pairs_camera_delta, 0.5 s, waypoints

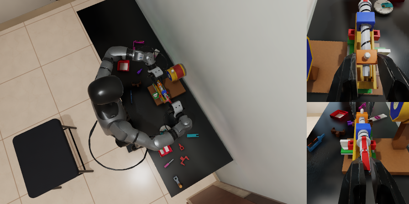R 99 1 1154, -45 -67 59, 87 -46 14, 10. L 35 -110 1187, 37 84 40, -87 47 -17, 26. Camera 1257, 0 -28 -96

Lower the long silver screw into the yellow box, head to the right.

R: position x=-3 y=+2 z=+0 rotation rx=-0.5 ry=+4.4 rz=-0.2 grip=-10 | L: position x=+0 y=+3 z=+6 rotation rx=+1.2 ry=+2.4 rz=+1.1 grip=-26
